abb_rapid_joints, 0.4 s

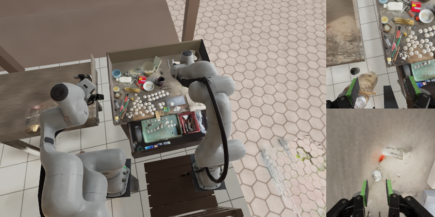R joints 8 40 -1 -98 2 138 82, 669 -222 29, 0 0 -100, -97 -25 0, 36. L joints 5 -63 7 -161 2 125 9, 344 360 384, 46 0 -89, 0 -100 0, 88. Camera -196 -5 1238, 47 -3 -88, -7 -100 0
T_ROB_R: MoveAbsJ [8.0,40.4,-1.0,-97.8,2.0,138.1,81.8], vmax, fine, tool0;
T_ROB_R: g_MoveTo 36.0;
T_ROB_L: MoveAbsJ [4.6,-62.9,6.6,-161.0,2.0,124.6,8.8], vmax, fine, tool0;
T_ROB_L: g_MoveTo 87.6;

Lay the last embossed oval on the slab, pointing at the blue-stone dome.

T_ROB_R: MoveAbsJ [7.9,42.1,-0.9,-97.2,1.7,139.2,81.9], vmax, fine, tool0;
T_ROB_R: g_MoveTo 36.1;
